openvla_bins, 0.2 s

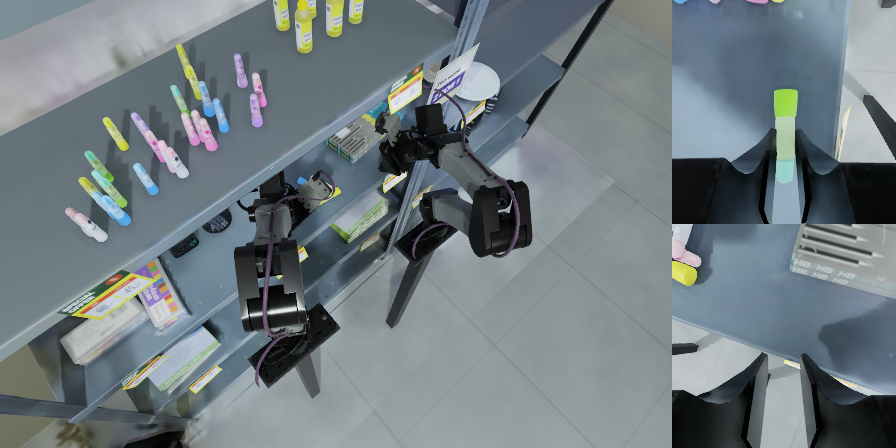R 132 -166 1115, -69 -3 72, 48 -77 42, 26. L -113 -7 1051, 25 -3 97, 66 74 -14, 15. Camera 967, 0 -49 -87

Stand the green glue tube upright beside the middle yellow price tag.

128 128 128 128 128 128 75 126 130 123 118 114 149 0
